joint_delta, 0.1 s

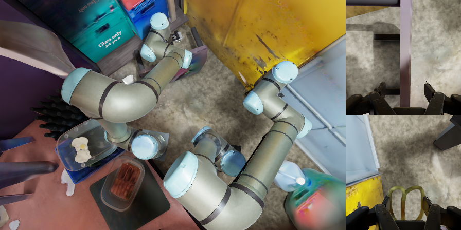R joints 58 -107 131 -115 -90 -70, 352 -269 462, 1 0 -100, -61 79 0, 60. L joints 76 -71 113 -130 -95 -132, 530 193 353, -5 -8 -100, -87 -49 9, 73. Camera 86 10 1391, 10 10 -99, 17 -98 -9

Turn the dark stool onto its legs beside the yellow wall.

R500500500500500500490 L499503503492501499499
